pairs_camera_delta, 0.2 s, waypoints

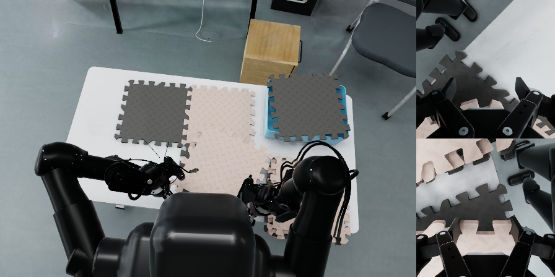R 148 243 1107, -17 27 95, -45 84 -32, 72. L -149 197 1128, 9 34 94, -64 -70 31, 87. Camera 1219, 2 -36 -93

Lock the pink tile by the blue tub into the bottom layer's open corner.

R: position x=-45 y=+16 z=+22 rotation rx=-0.5 ry=-1.1 rz=-3.0 grip=-12 | L: position x=-9 y=+7 z=-18 rotation rx=-0.1 ry=-5.5 rz=-8.5 grip=+1
